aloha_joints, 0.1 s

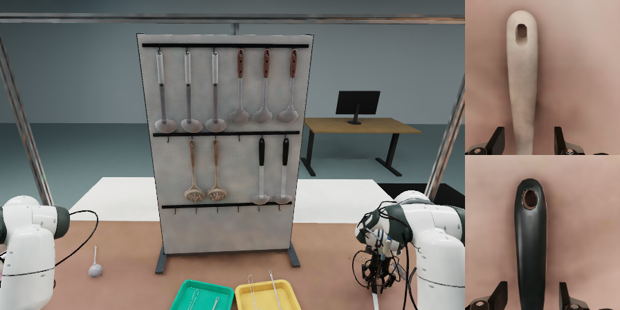R joints -1 29 -16 -118 13 128 0, 484 -650 26, -28 12 -95, -42 -91 0, 51. L joints 6 35 44 -119 -32 127 20, 329 913 29, -14 -20 -97, 78 -62 1, 49. Camera -394 -2 1057, 92 1 -38, 2 -100 0
[0.105, 0.616, 0.771, -2.082, -0.565, 2.225, 0.344, 0.55, -0.010, 0.502, -0.272, -2.067, 0.235, 2.229, -0.003, 0.58]

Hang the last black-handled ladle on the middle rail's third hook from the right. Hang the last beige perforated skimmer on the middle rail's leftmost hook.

[0.117, 0.650, 0.765, -2.062, -0.573, 2.235, 0.352, 0.55, -0.010, 0.500, -0.270, -2.090, 0.243, 2.267, -0.018, 0.58]
